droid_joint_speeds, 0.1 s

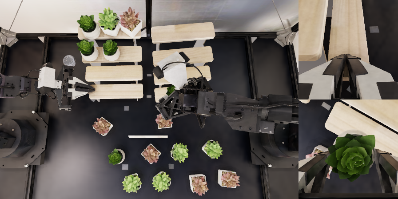R joints -11 3 19 -18 57 54, 131 -86 147, 28 16 -95, 55 -84 2, 51. L joints 68 13 67 -109 64 170, 171 205 65, 3 -92 -38, -100 -3 -1, 0. Camera -4 -4 713, 21 0 -98, 0 -100 0

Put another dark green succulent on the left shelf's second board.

[-0.32, 0.61, -1.24, 0.17, 0.53, -0.54, 0.50, 0.00, -0.03, 0.00, 0.02, -0.01, -0.03, 1.00]
